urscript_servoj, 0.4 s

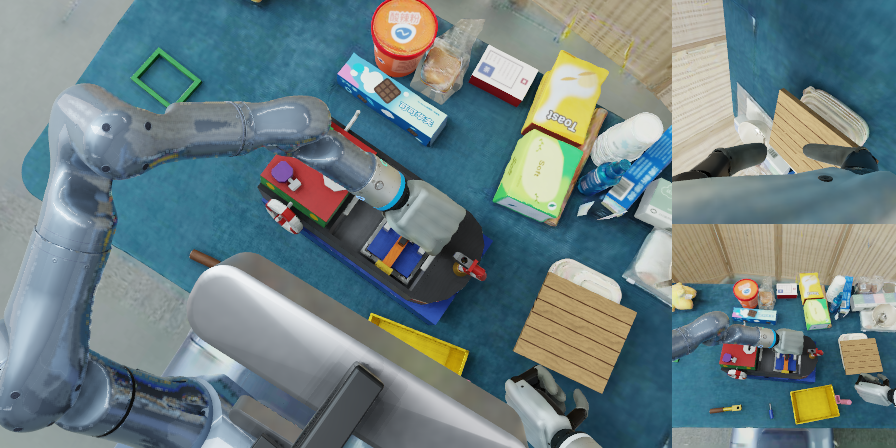R joints 69 -40 -29 -103 -133 40 -44, 335 -326 156, 57 -51 -65, -24 66 -72, 32, tips -15 101 118, -28 130 135, -31 81 85, -49 78 81, -63 79 64. L joints -95 -67 -3 -73 150 32 -58, 404 14 182, -20 22 -95, 2 -97 -23, 35, tips 18 96 121, 36 128 135, 29 80 71, 47 78 67, 63 84 55. Camera 216 14 1083, 14 10 -99, 58 -82 0
servoj([1.2081, -0.6975, -0.5019, -1.7913, -2.3199, 0.6909, -0.7684]) # right
rq_move(170) # right
set_thumb([-0.015, 0.101, 0.118]) # right
set_index([-0.028, 0.130, 0.135]) # right
set_middle([-0.031, 0.081, 0.085]) # right
set_ring([-0.049, 0.078, 0.081]) # right
set_little([-0.063, 0.079, 0.064]) # right
servoj([-1.6596, -1.1714, -0.0593, -1.2733, 2.6235, 0.5576, -1.0101]) # left
rq_move(161) # left
set_thumb([0.018, 0.096, 0.121]) # left
set_index([0.036, 0.128, 0.135]) # left
set_middle([0.029, 0.080, 0.071]) # left
set_ring([0.047, 0.078, 0.067]) # left
set_little([0.063, 0.084, 0.055]) # left

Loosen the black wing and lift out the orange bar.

servoj([1.2225, -0.6842, -0.5622, -1.6665, -2.3396, 0.9330, -0.4984]) # right
rq_move(147) # right
set_index([-0.028, 0.130, 0.136]) # right
servoj([-1.7053, -1.2137, -0.0338, -1.2197, 2.6311, 0.5811, -1.0456]) # left
rq_move(162) # left
set_index([0.036, 0.127, 0.135]) # left
